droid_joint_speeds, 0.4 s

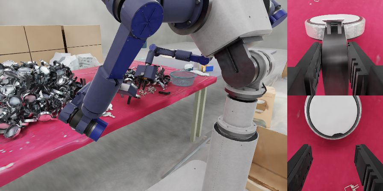R joints -17 94 65 -59 44 93 -74, 513 -16 80, -18 50 -85, 98 19 -10, 34. L joints 26 74 -38 -90 -51 49 24, 478 89 63, 28 -72 -63, -93 -37 1, 17. Camera -404 652 483, 74 -56 -38, -60 -80 -1

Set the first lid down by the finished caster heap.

[-0.31, -0.21, 0.00, -0.92, -0.53, 0.33, 1.70, 0.60, -0.09, 0.08, -0.22, -0.12, 0.55, 0.19, -0.72, 1.00]
